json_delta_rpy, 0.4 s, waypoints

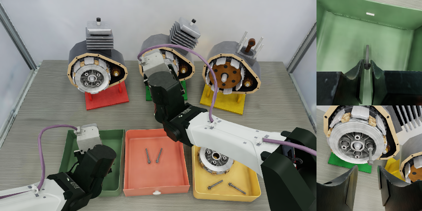R 490 -26 196, 98 4 -20, 12 -90 42, 32. L 298 194 38, 81 19 -55, 24 -97 2, 9. Camera 4 0 709, 60 1 -80, 2 -100 0

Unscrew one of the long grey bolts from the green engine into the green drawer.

{"right": {"position": {"x": -0.4, "y": -0.4, "z": -1.3}, "rotation": {"roll": -0.1, "pitch": 0.1, "yaw": 0.0}, "grip": 0.34}, "left": {"position": {"x": 2.5, "y": 5.0, "z": 2.4}, "rotation": {"roll": 1.1, "pitch": -1.0, "yaw": 1.5}, "grip": 0.00}}
